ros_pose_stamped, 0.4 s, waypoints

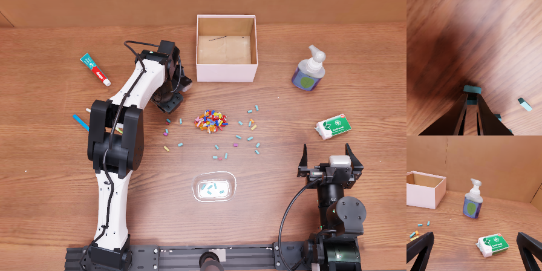R 242 -269 178, 99 -9 -10, -7 -98 21, 91. L 438 140 13, -2 0 -100, -67 -74 2, 11. Camera 24 31 909, 34 0 -94, -2 -100 0
right_pose: {position: {x: 0.2424, y: -0.2692, z: 0.1782}, orientation: {x: 0.740, y: 0.046, z: 0.663, w: 0.101}}
right_gripper: {position: 0.0910}
left_pose: {position: {x: 0.4383, y: 0.1401, z: 0.0132}, orientation: {x: 0.934, y: -0.358, z: -0.011, w: 0.004}}
left_gripper: {position: 0.0114}

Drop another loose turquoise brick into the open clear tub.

right_pose: {position: {x: 0.2424, y: -0.2692, z: 0.1784}, orientation: {x: 0.740, y: 0.045, z: 0.664, w: 0.101}}
left_pose: {position: {x: 0.4350, y: 0.1400, z: 0.0589}, orientation: {x: 0.933, y: -0.358, z: 0.015, w: 0.001}}
left_gripper: {position: 0.0079}
